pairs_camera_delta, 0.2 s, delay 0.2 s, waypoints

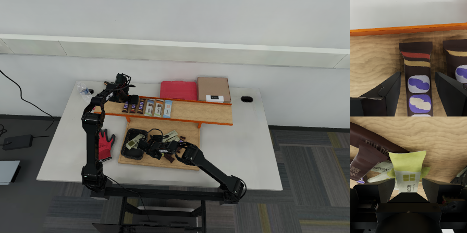R -92 191 1220, 12 -6 99, -99 -8 12, 53. L -318 -97 1238, 4 21 98, 99 13 -7, 37. Camera 1213, 3 -50 -86

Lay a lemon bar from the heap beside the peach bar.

R: rotation rx=-0.2 ry=+0.1 rz=+0.0 grip=-24 | L: position x=+0 y=+2 z=-4 rotation rx=+0.0 ry=+0.3 rz=+0.0 grip=+1
